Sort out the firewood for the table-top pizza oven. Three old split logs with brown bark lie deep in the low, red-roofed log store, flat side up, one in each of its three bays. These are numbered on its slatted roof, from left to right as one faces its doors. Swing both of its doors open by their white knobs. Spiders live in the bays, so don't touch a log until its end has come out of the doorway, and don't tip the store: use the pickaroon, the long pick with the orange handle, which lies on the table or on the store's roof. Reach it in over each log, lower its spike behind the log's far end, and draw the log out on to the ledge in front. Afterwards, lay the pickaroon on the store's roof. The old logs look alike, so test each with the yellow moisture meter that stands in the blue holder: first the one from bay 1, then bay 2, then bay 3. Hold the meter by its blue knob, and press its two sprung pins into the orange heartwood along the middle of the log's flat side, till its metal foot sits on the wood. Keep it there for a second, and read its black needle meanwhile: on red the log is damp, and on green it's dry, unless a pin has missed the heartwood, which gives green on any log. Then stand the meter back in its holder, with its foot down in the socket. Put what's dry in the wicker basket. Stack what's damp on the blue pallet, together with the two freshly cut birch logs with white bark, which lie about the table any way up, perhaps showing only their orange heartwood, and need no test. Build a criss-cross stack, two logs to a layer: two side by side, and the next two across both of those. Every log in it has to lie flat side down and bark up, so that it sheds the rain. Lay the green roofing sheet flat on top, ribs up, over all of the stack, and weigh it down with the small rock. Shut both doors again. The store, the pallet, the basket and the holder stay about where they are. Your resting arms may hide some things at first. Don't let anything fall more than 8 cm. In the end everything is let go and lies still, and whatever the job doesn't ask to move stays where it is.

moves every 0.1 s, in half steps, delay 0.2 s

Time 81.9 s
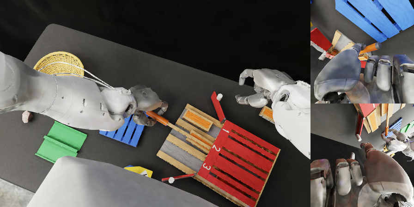C569 R563675328467594512466500406035e577579240 L498702317521597484552503586015e425592293

L480500514
L479500512
L479498512
L479498512
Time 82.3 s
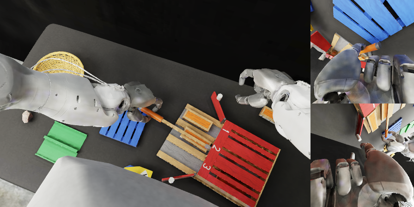C569 R563675328467594512466500406035e577579240 L494702320521597484552503586015e423592293

L479500512
L482500513
L491486505
L499474498
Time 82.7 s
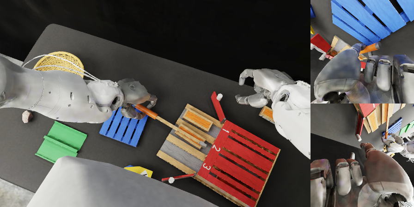C569 R563675328467594512466500406035e577579240 L490702322521597484552503586015e420591293

L488464481
L474458461
L470456454
L468456450
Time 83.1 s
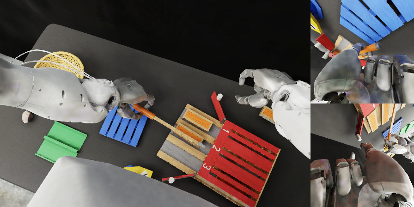C569 R563675328467594512466500406035e577579240 L487695317521596484552503585015e415585292

L474468465
L483478477
L491488488
L500496500
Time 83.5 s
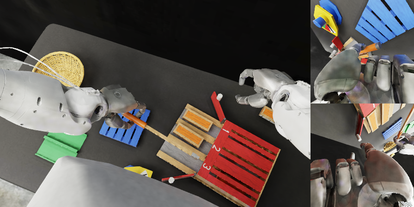C569 R563675328467594512466500406035e577579240 L481688309521596484552503585015e409578291

hold
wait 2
L500510500
L498520501
L498524501499498498490
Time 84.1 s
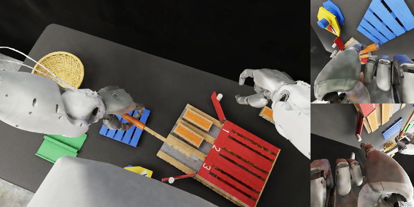C569 R563675328467594512466500406035e577579240 L481688309521597485552502586015e408578291

L500524500
L501524497
L503524497
L508522493
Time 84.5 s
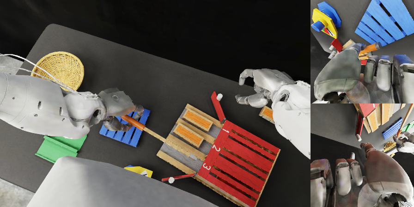C569 R563675328467594512466500406035e577579240 L481694309522596485551502586015e410582291

L512520491
L515514490
L519508488
L523504487
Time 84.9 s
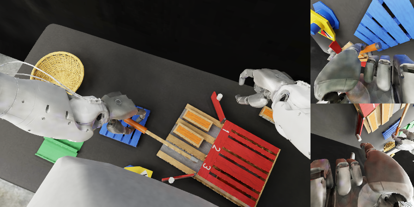C569 R563675328467594512466500406035e577579240 L483698308522596485551502586015e412585292

L524502484
L524500484
L519500488
L519498488
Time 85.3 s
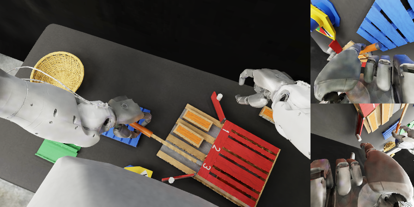C569 R563675328467594512466500406035e577579240 L488698305522596485551502586015e416586293

L522498485
L524498484
L518498487
L520500486
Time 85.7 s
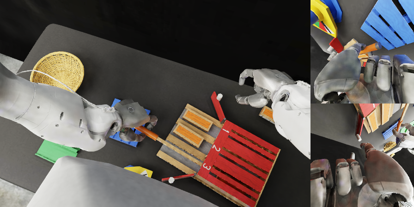C569 R563675328467594512466500406035e577579240 L492698302522596485551502586015e419587293

L522500485
L524500484
L519500488
L518500487e527496503
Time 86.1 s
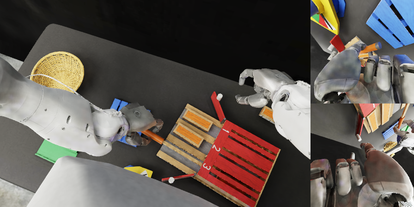C569 R563675328467594512466500406035e577579240 L496697299522596485551502586015e422587293

L522500485e530496501
L527498486
L519500488
L518500487
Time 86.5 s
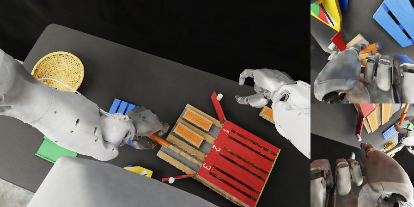C569 R563675328467594512466500406035e577579240 L501697296522596485551502586015e427587294

L522500485
L524500484
L519500488e532494499
L519500488e536492499
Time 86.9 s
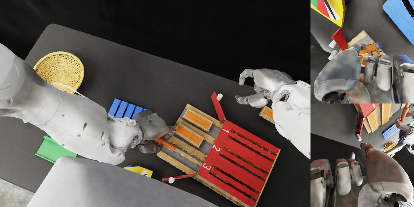C569 R563675328467594512466500406035e577579240 L505697294522596485551502586015e430588294

L524500484
L524500484
L519500488
L519500488
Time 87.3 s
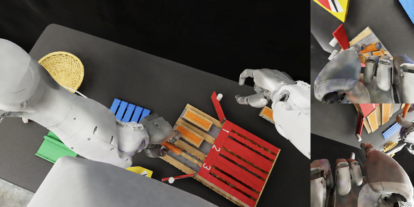C569 R563675328467594512466500406035e577579240 L510697291522596484551502586015e437587293

L522500485e538492494
L523500483e545490494
L521500488
L519500488
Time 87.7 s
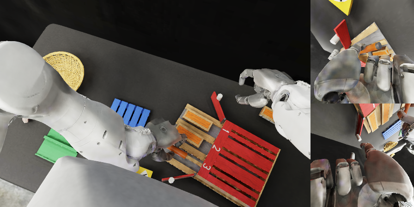C569 R563675328467594512466500406035e577579240 L515697288522596484551502586015e442587292

L522500485
L524500484
L518500487e528496494
L515500490e527494492
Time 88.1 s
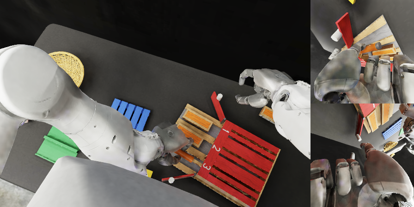C569 R563675328467594512466500406035e577579240 L519697285522596485551502586015e446587291

L519498488
L510500492
hold
L500510500
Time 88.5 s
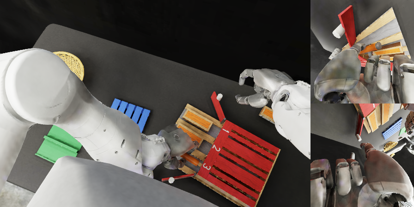C569 R563675328467594512466500406035e577579240 L522697283522596484551502586015e450587290

L501518502
L501520497
L501520497
L498514501
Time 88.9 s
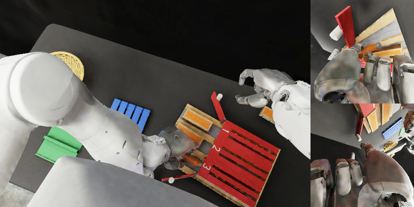C569 R563675328467594512466500406035e577579240 L522700283522596485550502586015e451589290

L493506503
L488502507
L486500508
L485500510
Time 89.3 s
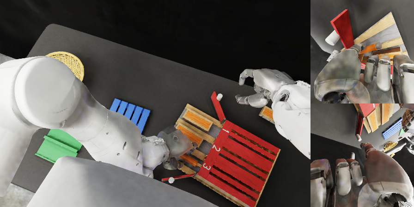C569 R563675328467594512466500406035e577579240 L521702284522596484551502586015e450591290

L485500510
L483500511
L483500511
L481500512
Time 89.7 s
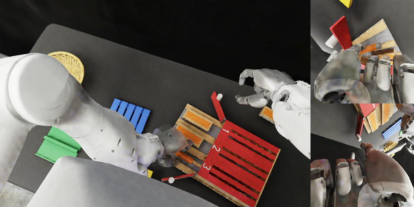C569 R563675328467594512466500406035e577579240 L517702286522596484551502586015e448590291

L478500515
L476498516
L481498512
L482500513
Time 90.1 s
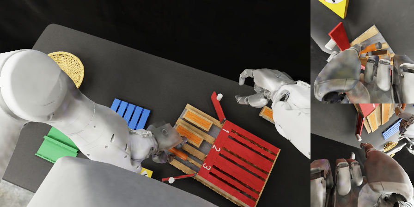C569 R563675328467594512466500406035e577579240 L513702289522596484551502586015e445589292

L478500515
L476500516e494490502
L481500512e498490501
L483498511
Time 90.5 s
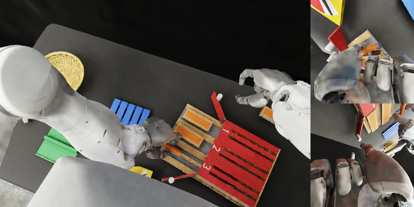C569 R563675328467594512466500406035e577579240 L508702292522596484551502586015e442588292

L477500513
L476500516
L481500512
L479500512
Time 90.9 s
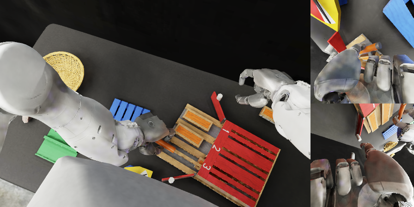C569 R563675328467594512466500406035e577579240 L504702295522596484551502586015e440586293

L478500515
L476498516
L481498512
L481500512
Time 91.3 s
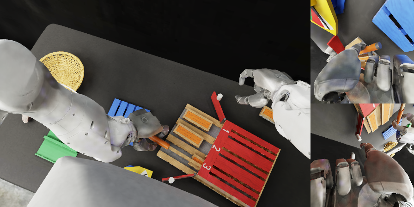C569 R563675328467594512466500406035e577579240 L499702298522596484551502586015e436586293

L478500515
L476500516
L481500512
L481500512
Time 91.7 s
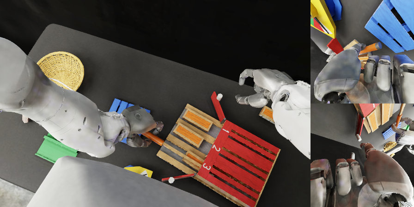C569 R563675328467594512466500406035e577579240 L494702300522596484551502586015e433585294

L480498514
L478498515
L479500512e472502500
L479500512e472504500
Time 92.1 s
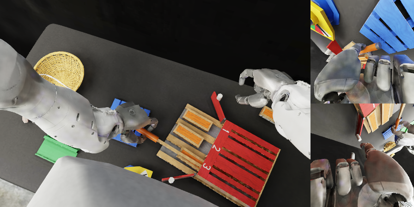C569 R563675328467594512466500406035e577579240 L490702303522596484551502586015e430585294

L477502513
L477500513
L477500513
L478500515
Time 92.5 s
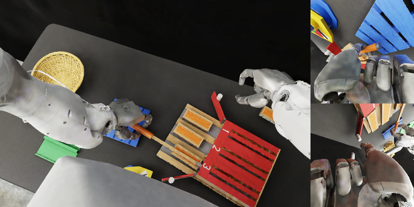C569 R563675328467594512466500406035e577579240 L486702306522596484551502586015e425585294

L477500513
L484496508
L490492506
L500470500
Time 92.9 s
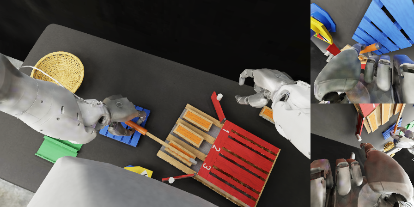C569 R563675328467594512466500406035e577579240 L482702308522596485551502586015e422583294

L509450495
L523426487
L533412481
L540414481
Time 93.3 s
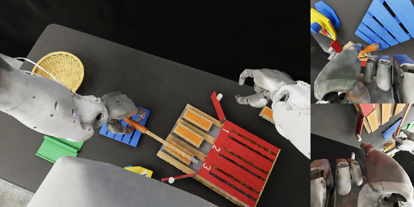C569 R563675328467594512466500406035e577579240 L483694307522596484551502586015e421577293

L541422478
L530444482
L520464490
L509484495
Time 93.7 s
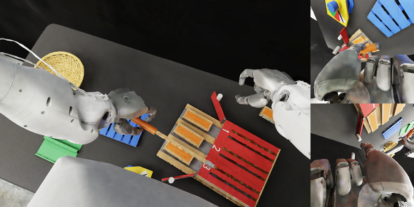C569 R563675328467594512466500406035e577579240 L491677302522596484551502586015e420564291

L502496499
hold
hold
L506502500500502500490e503504501
